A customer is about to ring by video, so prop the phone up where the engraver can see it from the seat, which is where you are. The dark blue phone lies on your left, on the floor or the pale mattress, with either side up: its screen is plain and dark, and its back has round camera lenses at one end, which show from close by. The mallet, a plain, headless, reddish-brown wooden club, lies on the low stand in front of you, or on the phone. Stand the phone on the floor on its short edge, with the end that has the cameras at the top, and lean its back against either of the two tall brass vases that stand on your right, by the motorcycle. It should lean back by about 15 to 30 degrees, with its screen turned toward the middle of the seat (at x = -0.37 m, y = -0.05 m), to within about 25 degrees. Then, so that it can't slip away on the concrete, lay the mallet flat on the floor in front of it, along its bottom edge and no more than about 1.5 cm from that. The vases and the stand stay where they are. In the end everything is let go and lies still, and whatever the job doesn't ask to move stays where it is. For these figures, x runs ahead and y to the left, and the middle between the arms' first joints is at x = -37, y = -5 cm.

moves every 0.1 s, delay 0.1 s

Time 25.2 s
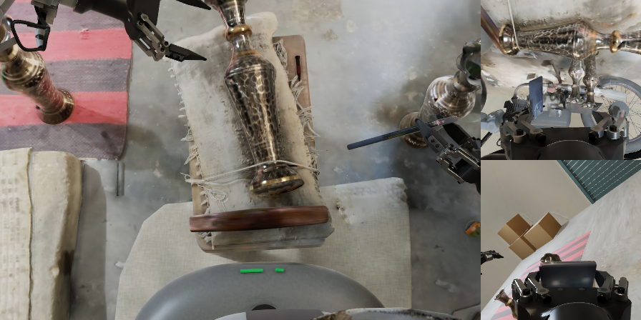C574 R578703331444516581566567533080e615685178 L491683355588547493501513599093e391633279

R519525498488502496490 L501498500e501493502
R522528499486504496490 Le501493502
R519524499489504497490e523478506
R515524503491505496490e526476508
R514534504489506493490
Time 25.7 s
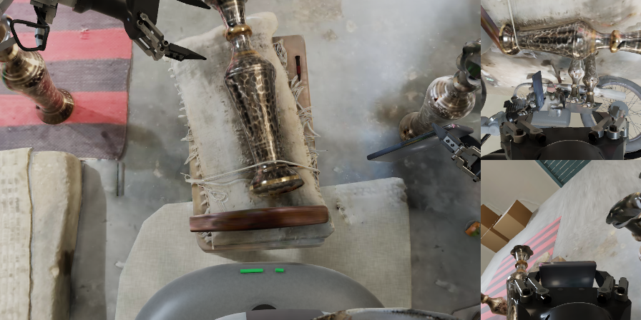C574 R588715331451536580572569513080e626676180 L490683355588547493501514599093e391632280

R509525503492504495490
R505524506494506494490e515490513
R506532510493510491490e517492518
R498526505494505493490
R497524506495505494490
